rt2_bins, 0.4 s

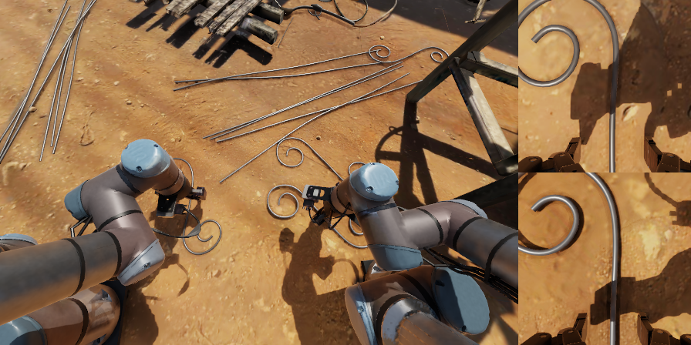R 225 -255 21, 0 0 -100, -58 82 0, 55. L 307 187 11, 0 0 -100, 12 99 0, 68. Camera 117 -8 673, 38 -7 -92, -8 -100 4

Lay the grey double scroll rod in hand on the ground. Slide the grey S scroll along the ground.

0 128 128 128 128 128 128 252 128 128 128 128 127 127 220
